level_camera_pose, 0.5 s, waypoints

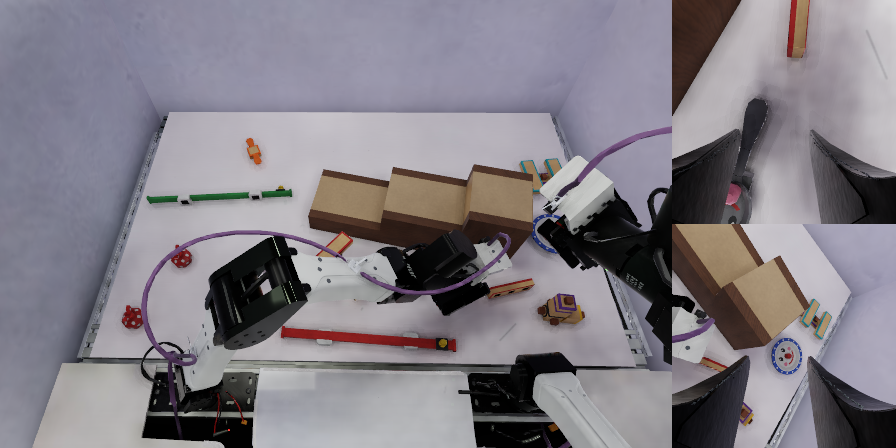R 314 493 302, -26 44 86, 68 -55 49, 45. L 235 782 302, 73 65 21, 29 -1 -96, 55. Camera 836, -2 86 51, 100 2 0
R578623325474544586568445549045 L559696326573565521529499404055

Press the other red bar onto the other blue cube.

R578622326474542587568444547046 L568698325576562518523500403055
